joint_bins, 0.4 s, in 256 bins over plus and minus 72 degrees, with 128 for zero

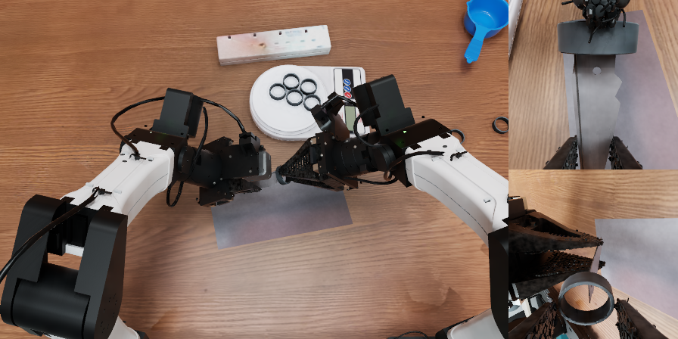R joints 20 96 55 -24 -51 31, 289 -5 115, -1 81 -59, -1 -59 -81, 31. L joints -14 101 54 -28 43 69, 291 55 73, 0 -70 -71, -100 0 0, 17. Camera 21 46 901, 33 1 -94, -2 -100 -1

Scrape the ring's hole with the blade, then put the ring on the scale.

128 128 128 128 128 128 0 127 127 129 127 128 127 0
